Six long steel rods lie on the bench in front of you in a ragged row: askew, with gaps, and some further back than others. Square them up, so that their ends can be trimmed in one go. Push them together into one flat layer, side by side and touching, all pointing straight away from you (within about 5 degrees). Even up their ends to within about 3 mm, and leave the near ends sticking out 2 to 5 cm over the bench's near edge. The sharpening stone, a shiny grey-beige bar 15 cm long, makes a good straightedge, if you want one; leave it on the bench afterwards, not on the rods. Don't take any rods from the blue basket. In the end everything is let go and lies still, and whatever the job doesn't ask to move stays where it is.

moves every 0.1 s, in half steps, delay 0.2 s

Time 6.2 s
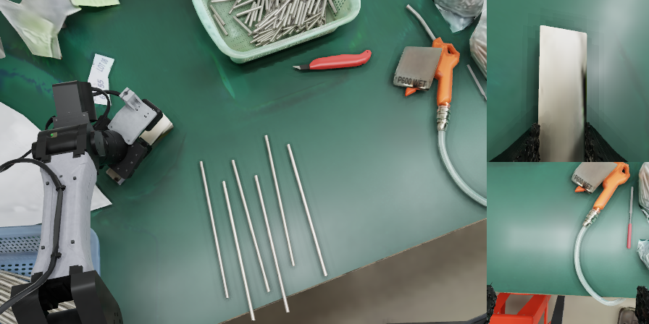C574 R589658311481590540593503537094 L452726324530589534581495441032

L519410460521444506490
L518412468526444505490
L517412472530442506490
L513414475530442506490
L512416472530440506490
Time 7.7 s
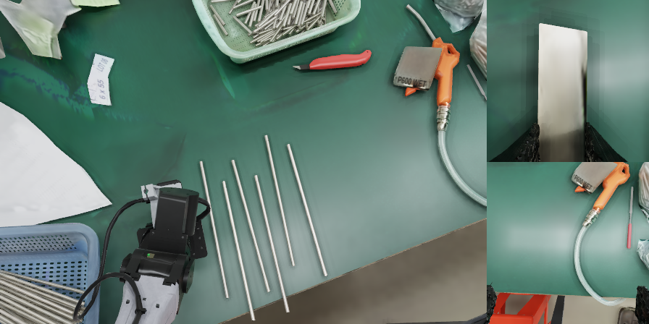C574 R589658311481590540593503537094 L468726289487590541597503526031

L564504517513488498490
L580504514512492491490
L596506511507496486490
L610506508505500481490
L620506503503502480490
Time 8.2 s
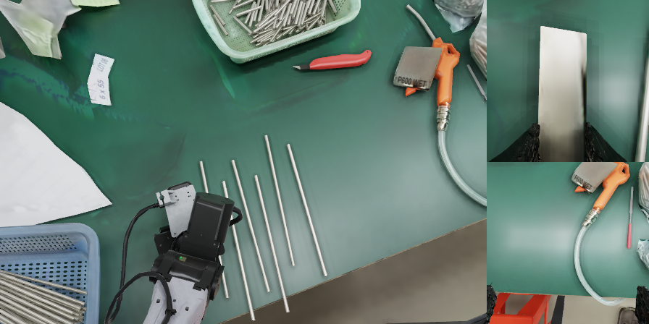C574 R589658311481590540593503537094 L472726289473585544593511535032

L500500500500500500490
L500500500
L492502499
L496502499
L506502496497506490490
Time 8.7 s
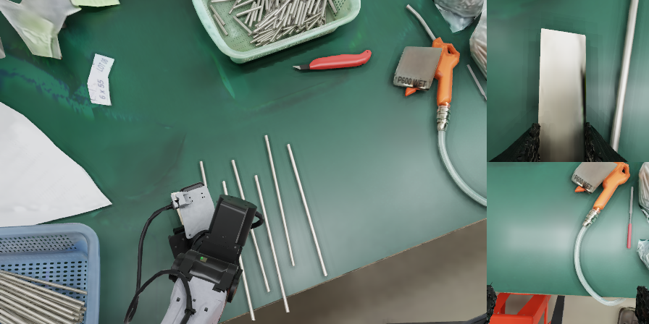C574 R589658311481590540593503537094 L475726289471584546592512537032

L517500495497508486490
L528502493497510480490
L539500491495512473490
L553502489496512475490
L568502488496512477490
L577502487494512481490
L590502486493514483490
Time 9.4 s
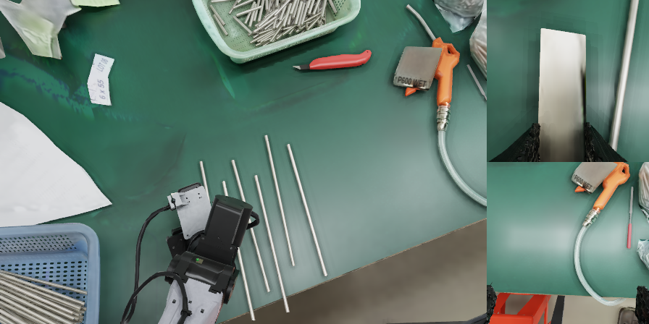C574 R589658311481590540593503537094 L475726289474585546592507539032

L597502486495514485490
L598502487493512485490
L593502489492508487490
L593502489492508487490
L596502488492508487490
